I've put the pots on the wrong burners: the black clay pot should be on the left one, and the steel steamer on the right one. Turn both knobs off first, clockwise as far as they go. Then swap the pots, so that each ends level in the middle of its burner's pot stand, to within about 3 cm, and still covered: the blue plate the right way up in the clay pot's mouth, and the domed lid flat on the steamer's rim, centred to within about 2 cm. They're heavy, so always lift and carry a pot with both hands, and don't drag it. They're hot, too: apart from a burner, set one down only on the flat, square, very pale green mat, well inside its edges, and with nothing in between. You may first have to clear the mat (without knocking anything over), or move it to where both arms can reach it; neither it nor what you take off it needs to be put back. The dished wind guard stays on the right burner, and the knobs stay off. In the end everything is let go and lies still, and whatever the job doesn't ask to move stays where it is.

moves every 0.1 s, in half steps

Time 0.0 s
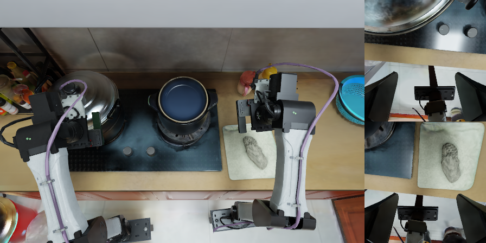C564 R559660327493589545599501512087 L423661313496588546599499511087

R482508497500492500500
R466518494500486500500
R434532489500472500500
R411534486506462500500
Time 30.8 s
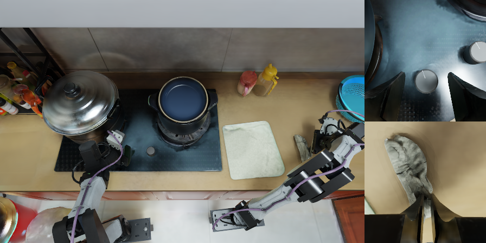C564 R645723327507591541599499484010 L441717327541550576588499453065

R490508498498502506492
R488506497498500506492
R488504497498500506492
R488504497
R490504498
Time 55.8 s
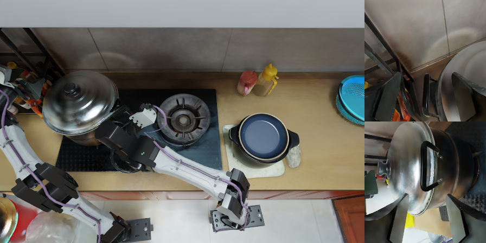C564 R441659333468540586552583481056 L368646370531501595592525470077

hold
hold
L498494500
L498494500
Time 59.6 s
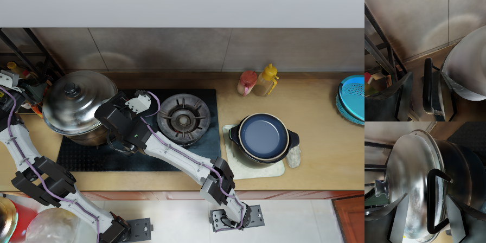C564 R435664349467539586551584481056 L364661374531506595593517468042

R502506498 L500506500
R502504498 L500504500
hold
hold
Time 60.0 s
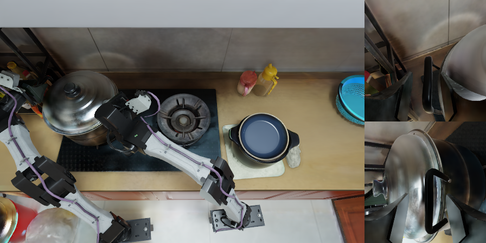C564 R435664348468540586552583481056 L363662374531506595594516468042

hold
R500500500500500500460 L500498500500502500460
R500500500500500500460 L500498500500502500460
R500500500500500500461 L500498500500502500477
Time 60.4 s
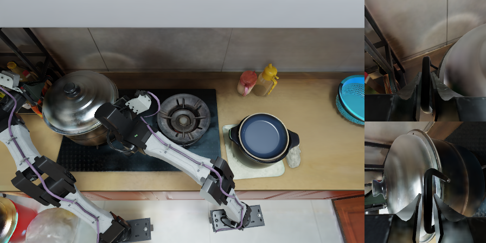C564 R435665348468540586552583480014 L364662374532506595593515467013

R500498500502500502484 L496496502500498500487
R498494502502500504490 L496496502500498500487
R498494502502500504490 L496496502500498500487
R498494502502500504490 L496496502
R496480502 L500482500
R496466502 L502468498
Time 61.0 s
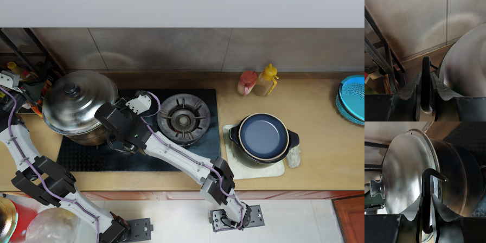C564 R436665348468541586553582480011 L364662374532506594593515467013

R496460502 L502462498
R498454502504500506490 L502456498
R498452500504500508491 L504454496
R498450500506500510491 L504452496
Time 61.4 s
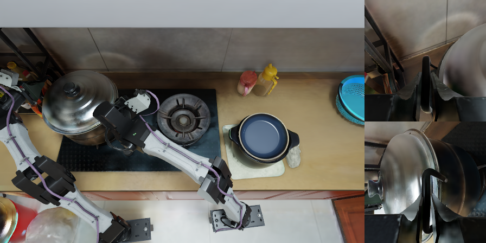C564 R435665349469543585555581479011 L364662374533508594593513467013

R498448500506500510491 L504450496506498504490
R498446500505500512491 L504448496506498504490
R498442500505502512491 L504446496506498504490
R498440500505502512491 L506442496508498504490
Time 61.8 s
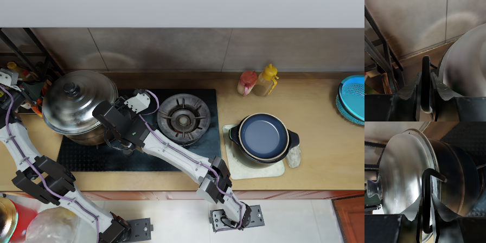C564 R435665349470544585556580479011 L364662374533509594593512466013

R498438500505500514491 L506440496508498506490
R500434502507502514491 L506436496508498506490
R498426500507502516491 L506432494508498506490
R498420500507500516491 L506428494510498506490
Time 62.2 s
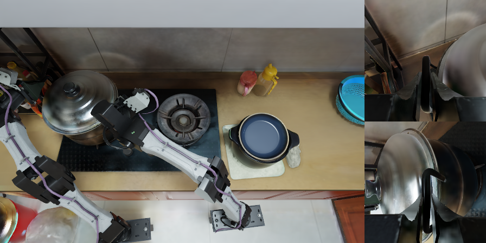C564 R435665349471545584558578478011 L363662374533510594593511466014

R500420500509502518491 L506428494512498509490
R500420500509502520491 L506428494512498509490
R498420500509502520491 L506428494512498509490
R500420502509502520491 L506428494512498509490
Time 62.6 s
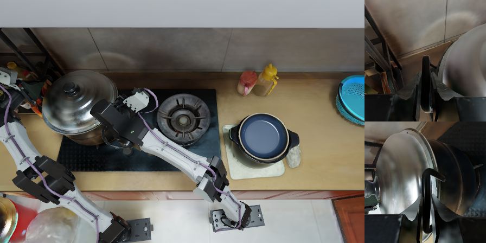C564 R435665349471546584559578478010 L363662375533510594593510466014

R498420500511502521491 L506428494512498509490
R498420500511502523491 L506428494514498509490
R498422502511502523491 L506428496514498509490
R500422504511502523491 L506430496514498511490
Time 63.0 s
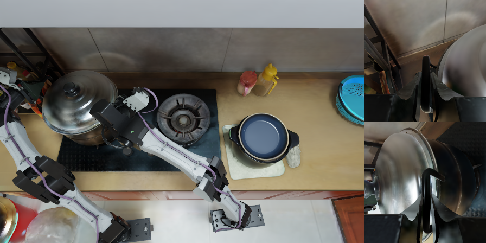C564 R436665349471546584560577478010 L364662374533510594594508466014

R498424504511502523491 L504432496513498513490
R496428502511502523491 L504434496513498513490
R496432502509502520491 L504440496513498513490
R498440504509502520491 L504452496511498513490
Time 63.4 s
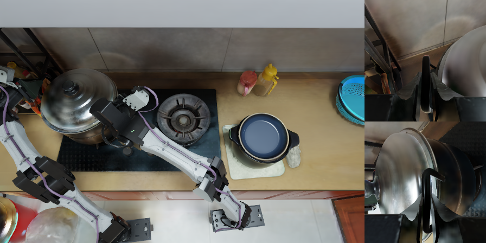C564 R436663349471545584559578479010 L364659375533509594594508467014

R498446504507502518491 L502458496511498513490
R496452504507502518491 L502462496509498512490
R496452502507502518491 L502464496509498512490
R498456502507502516491 L502472496508500510490
